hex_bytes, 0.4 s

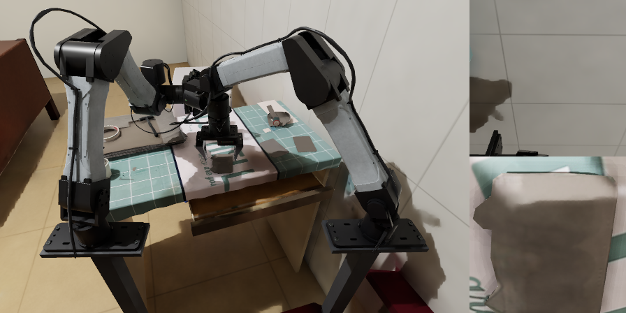R -39 481 616, 1 100 0, 100 -1 3, 85. L -63 348 751, 100 1 3, 1 -100 2, 90. Camera 521, 0 62 79, 100 -1 0

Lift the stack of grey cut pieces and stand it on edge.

8EDA667B57F47FE7FA21D7FF804801800800800154
